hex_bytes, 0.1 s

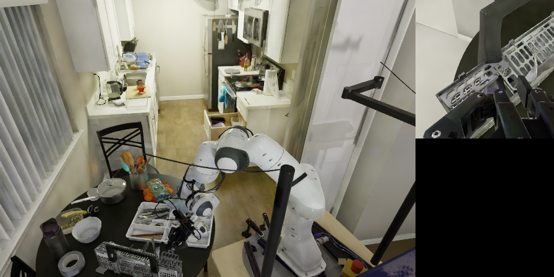R -195 1093 768, -68 57 -47, -57 0 82, 21. Camera 1291, 0 51 86, 100 0 0

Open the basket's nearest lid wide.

8327D081F800800800C14
